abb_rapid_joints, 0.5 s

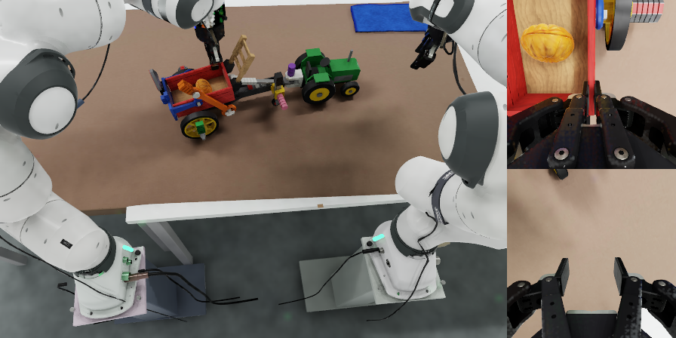R joints -40 -27 26 -144 22 128 -90, 448 -486 183, 17 5 -98, 89 -44 13, 53. L joints -41 8 0 -111 1 120 -140, 490 89 144, 0 1 -100, 97 26 0, 8. Camera -235 17 914, 44 -3 -90, -6 -100 0
T_ROB_R: MoveAbsJ [-39.8,-27.1,26.4,-144.0,22.0,127.7,-89.5], vmax, fine, tool0;
T_ROB_R: g_MoveTo 53.5;
T_ROB_L: MoveAbsJ [-41.1,8.5,0.0,-110.6,1.1,119.7,-140.3], vmax, fine, tool0;
T_ROB_L: g_MoveTo 8.0;

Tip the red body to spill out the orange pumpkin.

T_ROB_R: MoveAbsJ [-39.8,-27.1,26.4,-144.0,21.9,127.7,-89.5], vmax, fine, tool0;
T_ROB_R: g_MoveTo 54.1;
T_ROB_L: MoveAbsJ [-38.1,-3.9,2.6,-125.7,-13.0,132.0,-125.5], vmax, fine, tool0;
T_ROB_L: g_MoveTo 0.4;
